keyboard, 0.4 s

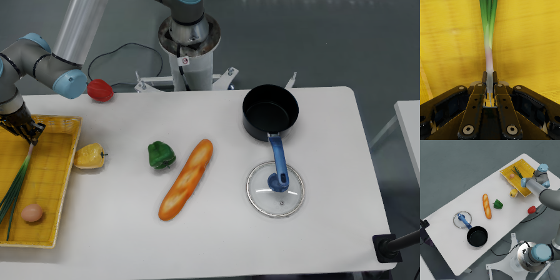R -535 962 480, -3 99 -14, -98 0 19, 8. Camera 1009, 0 89 45, 100 0 0

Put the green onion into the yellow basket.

> z23
